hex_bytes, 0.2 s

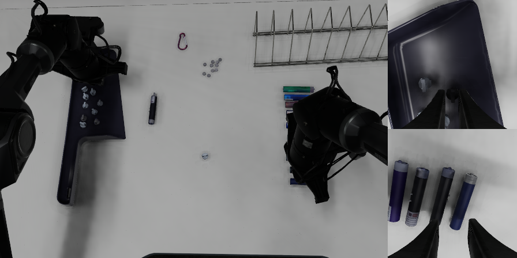R 136 818 281, 0 100 -4, 21 -4 -98, 26. L -273 840 507, 2 99 17, 99 0 -10, 13. Camera 863, -7 91 41, 100 8 0

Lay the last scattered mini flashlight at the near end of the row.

6FA7017A389B86134AB99819800766800800800DB6
